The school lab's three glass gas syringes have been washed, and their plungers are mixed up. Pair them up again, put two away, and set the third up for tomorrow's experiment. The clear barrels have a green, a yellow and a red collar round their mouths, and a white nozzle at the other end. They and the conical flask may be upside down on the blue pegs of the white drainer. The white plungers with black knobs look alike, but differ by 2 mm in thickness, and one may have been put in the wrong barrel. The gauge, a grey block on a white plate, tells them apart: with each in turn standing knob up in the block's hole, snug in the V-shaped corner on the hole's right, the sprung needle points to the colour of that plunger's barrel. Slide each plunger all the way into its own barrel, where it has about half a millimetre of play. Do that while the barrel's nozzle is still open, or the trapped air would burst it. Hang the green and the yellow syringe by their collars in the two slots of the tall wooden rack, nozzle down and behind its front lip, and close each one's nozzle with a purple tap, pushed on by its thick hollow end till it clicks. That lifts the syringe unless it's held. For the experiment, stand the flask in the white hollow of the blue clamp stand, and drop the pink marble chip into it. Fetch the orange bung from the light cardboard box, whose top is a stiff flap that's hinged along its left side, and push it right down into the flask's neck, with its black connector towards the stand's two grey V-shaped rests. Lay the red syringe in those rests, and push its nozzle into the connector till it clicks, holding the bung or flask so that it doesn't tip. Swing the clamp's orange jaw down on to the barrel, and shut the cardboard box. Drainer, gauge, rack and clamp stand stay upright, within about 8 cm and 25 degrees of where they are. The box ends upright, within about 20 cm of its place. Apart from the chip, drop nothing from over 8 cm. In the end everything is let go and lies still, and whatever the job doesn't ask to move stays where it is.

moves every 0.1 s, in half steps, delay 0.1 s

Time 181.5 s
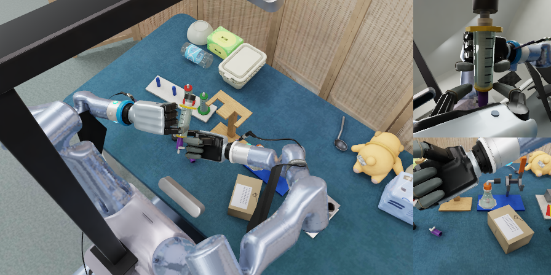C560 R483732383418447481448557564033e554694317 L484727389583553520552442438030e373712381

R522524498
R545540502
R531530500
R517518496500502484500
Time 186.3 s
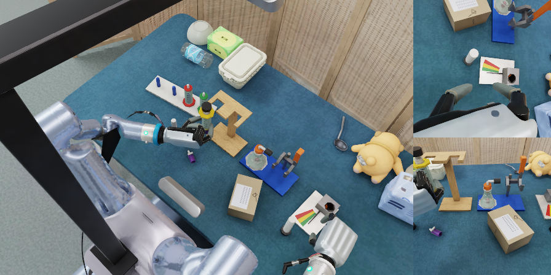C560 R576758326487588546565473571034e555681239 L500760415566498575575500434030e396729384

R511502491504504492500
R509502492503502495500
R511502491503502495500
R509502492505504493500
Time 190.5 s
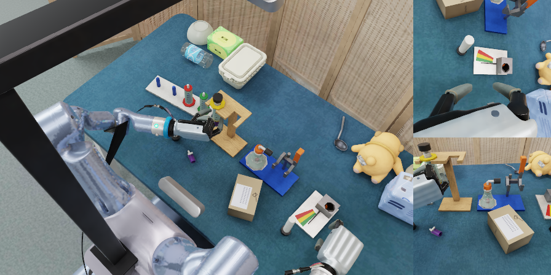C560 R580758323497586550565463567034e552687237 L506762420566499575575499434038e405727392

L491506476491502508500
L504506466482506512500
L523508456480510516500
L544510456479510519500
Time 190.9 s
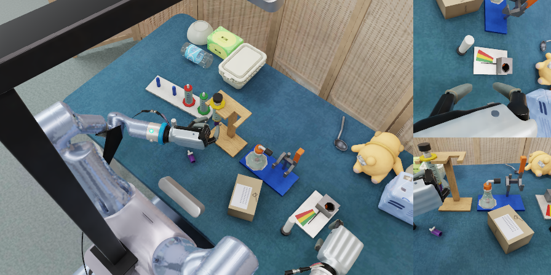C560 R580758323497586550565463567034e552687237 L505763413568511572573497431038e398726390

L539504469486508514500
L539502469487506513500
L548504461484506515500
L556500455484508513500
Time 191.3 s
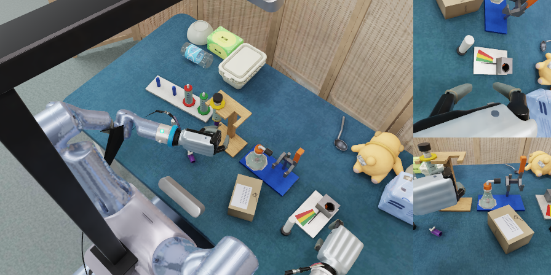C560 R580758323497586550565463567034e552687237 L513764405570528566569496428038e398723394

L553500457486508514500
L553500454484506515500
L555496453486506514500
L531498472492504509500
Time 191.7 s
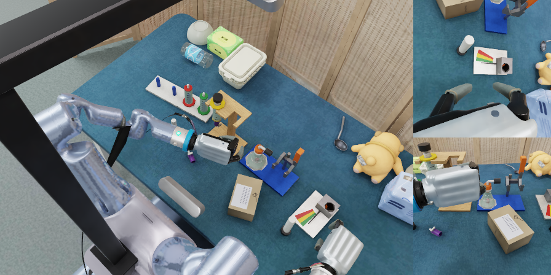C560 R580758323497586550565463567034e552687237 L525765396569543558566494425038e405721400

L530496470493504511500
L540498457487504516500
L550488444486506514500
L529494469493504511500
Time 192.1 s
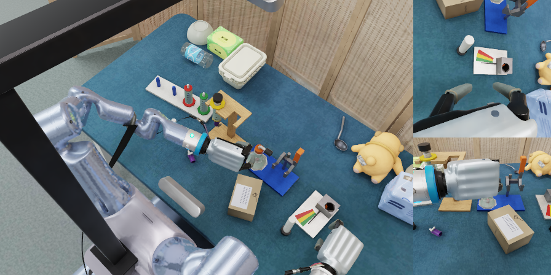C560 R580758323497586550565463567034e552687237 L532764388566555552565493424038e413719404

L525494467493502511500
L533494452489500514500e544488510
L542486438487504516500
L525490461493502511500
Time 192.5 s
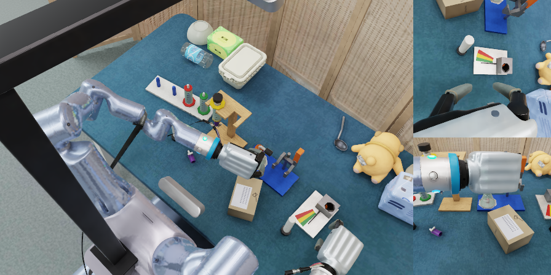C560 R580758323497586550565463567034e552687237 L539763379561565546565493424038e422716407

L521490462493500511500
L527494450490498516500
L534486434487502516500
L520492458492502509500
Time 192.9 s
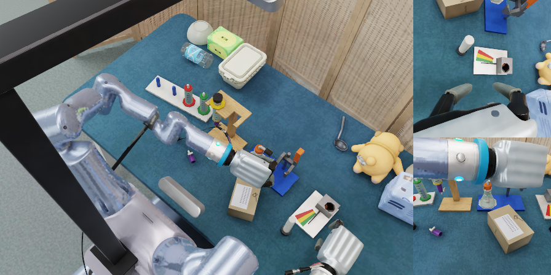C560 R580758323497586550565463567034e552687237 L545761370554574541565494425038e432712408

L517492458493500511500
L524494444490496516500
L531486426487498516500
L518492455492500509500
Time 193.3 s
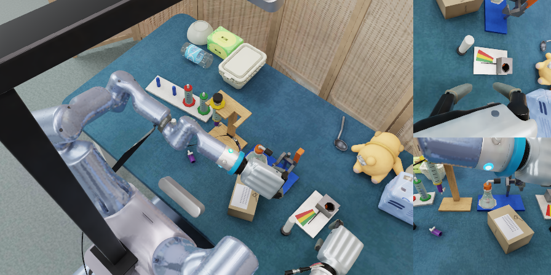C560 R580758323497586550565463567034e552687237 L549760361547580537567495426038e441709407

L517496458493498511500
L523500446488494517500
L529494428487496516500
L517498458492498509500e546474481
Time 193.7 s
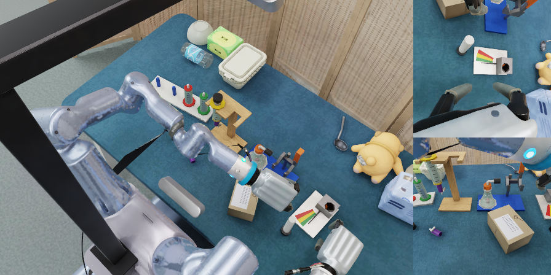C560 R580758323497586550565463567034e552687237 L554759349536588531569497428038e453704403

L514502463493496511500e542470482
L520504468498496510500
L517504461492496512500
L512506464492496512500
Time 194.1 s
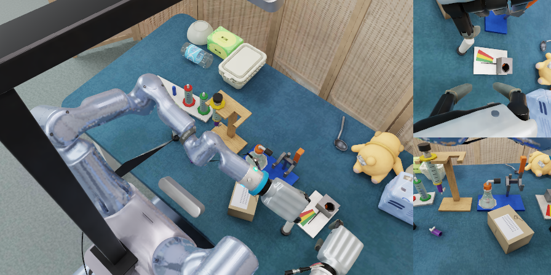C560 R580758323497586550565463567034e552687237 L557759341527593526572498431038e462700398

L508504475493498508500
L506510485495498507500
L505514491497498505500
L502514490495500504500
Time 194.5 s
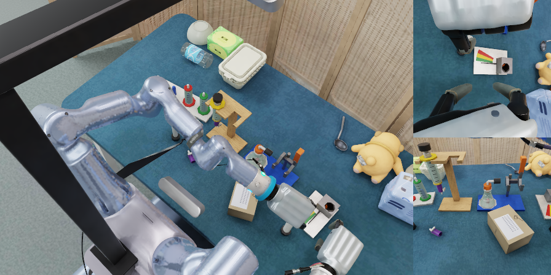C560 R580758323497586550565463567034e552687237 L559761338521595523574500433038e467697394

L502512490495500504500
L502512493497498505500
L502512490
L502514490497500503500
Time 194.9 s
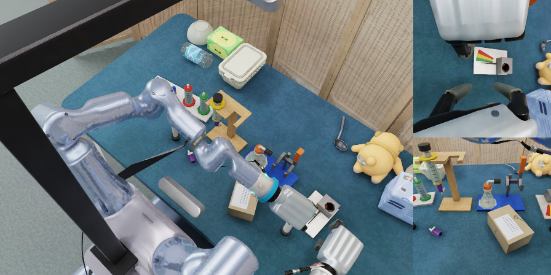C560 R580758323497586550565463567034e552687237 L560763337518596521575500434038e468697392

L501508494
L499502496
L499500496
hold
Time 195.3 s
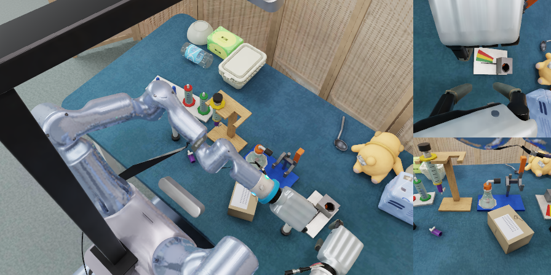C560 R580758323497586550565463567034e552687237 L560765336517596520575500434038e469698391

hold
L503516500
L505530503
L503530503
L501524502
L503520503
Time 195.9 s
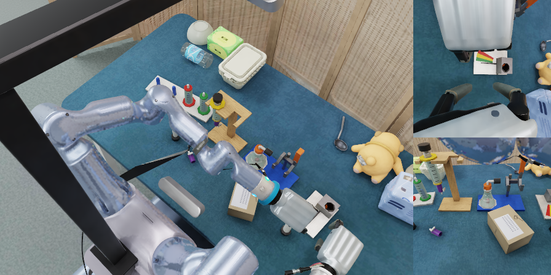C560 R580758323497586550565463567034e552687237 L561769337517597519575500434038e469700390

L501520504
L501516502
L500514500
L501512502
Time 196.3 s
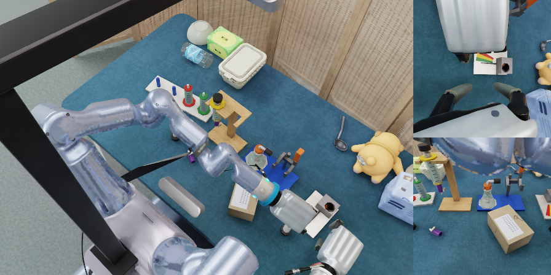C560 R580758323497586550565463567034e552687237 L562773337517597519575500434038e469702388

L501514502
L503514503
L500508500
hold
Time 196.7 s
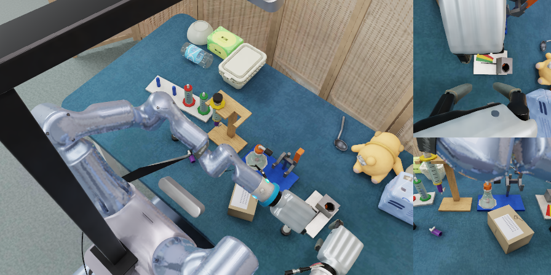C560 R580758323497586550565463567034e552687237 L562775338517597519575500434038e469704387

hold
hold
R478482495507502497515 L499500498500500500460
R454462491515504493515 L499500498500500500460
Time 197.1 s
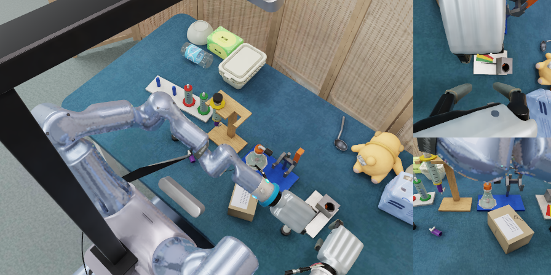C560 R580758323498586551565462566037e552688237 L562775338517597519575500434029e469704387

R448462490517506496508 L500500500500500500486
R449464497517506496500 L501500502500500500485
R444462504519504495500 L501500502500500500485
R447464507519504495500
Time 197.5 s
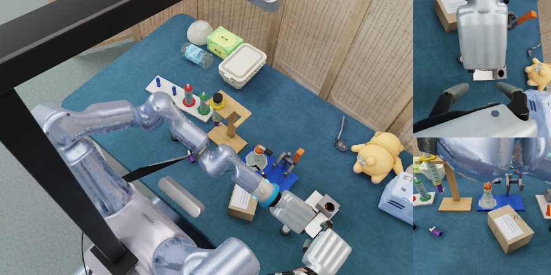C560 R570750321503580560565452559045e545692232 L562775338517597519575500434021e469704387

R446466510516504495500
R442464514517502496500
R447466514517500496500
R442462514517500496500 L500478500498498501490
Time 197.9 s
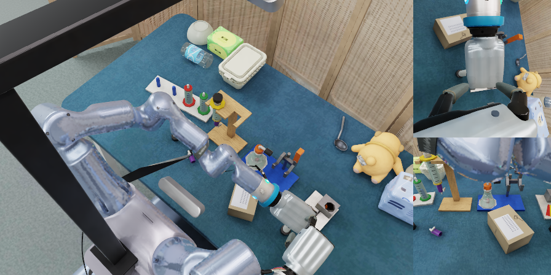C560 R559743323508572569563443552045e538700229 L562775338517597519575500434021e469703387

R429454514521500494500 L500454500496496501490
R446474526519500495500 L506458508484490503490
R469498535516500497500 L510474515473484504490
R488504523507500499500 L512482521468480505490
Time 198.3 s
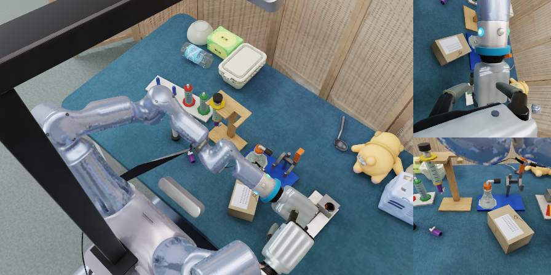C560 R547737327510562577560434545045e531707230 L562769338514598512578496438021e468701390

R496498508 L512482521468480505490
L512482524467482504490
L510482525467482504490
L507482528468482502490
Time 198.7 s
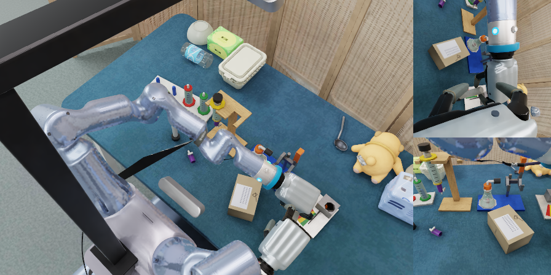C560 R546737329510561579560433544045e530711231 L564766342510599490586486451021e465702393

L507482528468482502490
L504482527466482502490
L504478527466482502490
L500478526466484502490
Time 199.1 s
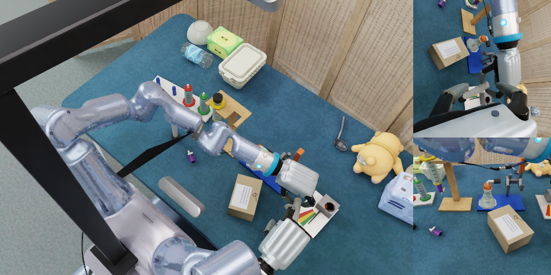C560 R546737329510561579560433544045e530711231 L565763347510594468592479467021e461705396

L499478527467484501490
L493480526467484501490
L489480522466484502490
L487478518466486502490
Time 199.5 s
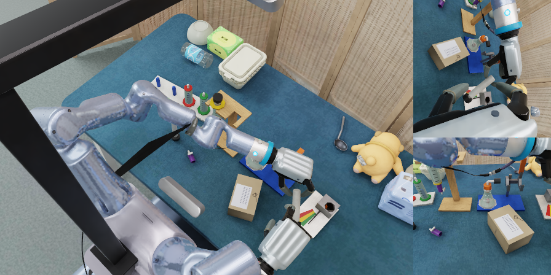C560 R546737329510561579560433544045e530711231 L564759352513584447595475484021e456708399

L485478517466486502490
L483480517464488500490
L480480514464488500490
L476484512466488502490e460526504
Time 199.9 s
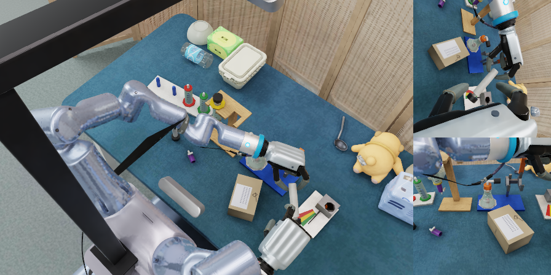C560 R546737329510561579560433544045e530711231 L560755355518568429597474499021e449711401

L475482510463488502490
L473486509466490502490
L471486505464492503490
L470488504464492503490
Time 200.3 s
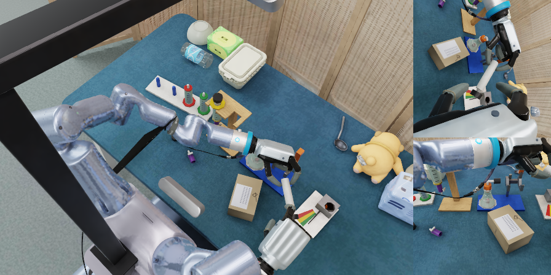C560 R546737329510561579560433544045e530711231 L555752357522547415597478513021e442716402

L469488507466490502490
L470490504464490503490
L468492498463492505490
L480496498478496502490
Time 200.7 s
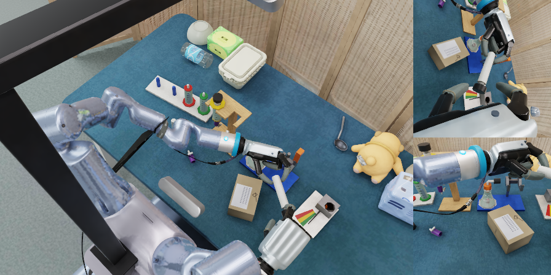C560 R546737329510561579560433544045e530711231 L548751358527525407596487524021e435719402

L483496498483496501490
L480492498477496500490
L480496498477496503490
L489498499488498502490
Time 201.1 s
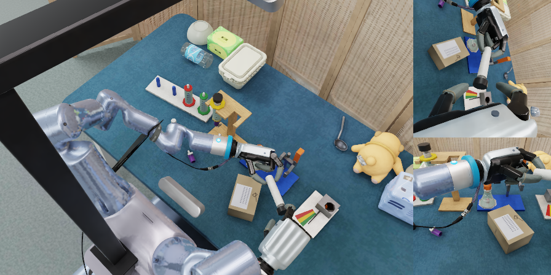C560 R546737329510561579560433544045e530711231 L544750357530511405595493529021e430721401

L490498498490498500490
L490496498486498501490
L487496497484498503490
L487496497486496501490
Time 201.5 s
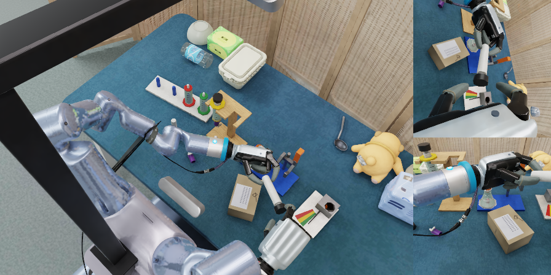C560 R546737329510561579560433544045e530711231 L542750357531502405595497531021e428722401

L487496497486496501490
L493496498490498500490
L499496498
hold
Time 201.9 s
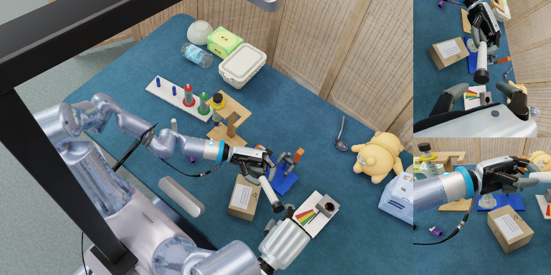C560 R546737329510561579560433544045e530711231 L540750357532496406595501532021e426723400

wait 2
R500508510503500500500
R502516519506502501500
R501514514
R502510512
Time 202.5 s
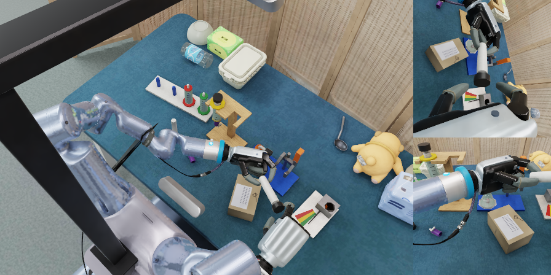C560 R546739331511559580560432542045e529714233 L540750357532495406595500532021e426723400

R504510512
R503512513
R501508507
R502508506
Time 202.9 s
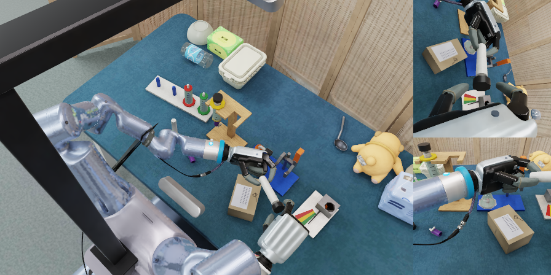C560 R547740334511559580561432541045e529717235 L540750357532495406595500532021e426723400

R503510507
R502510512
R502508509
R501506504
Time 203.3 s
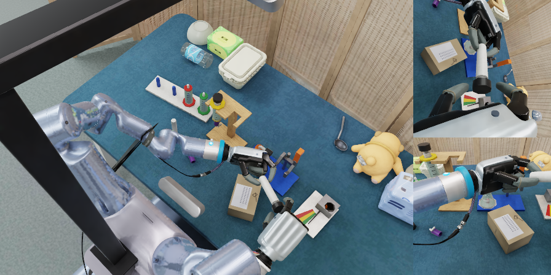C560 R547742336511559580561432541045e529718237 L540750357533495406595500533021e426723400

R501504502
hold
hold
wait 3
R502500499500500500460
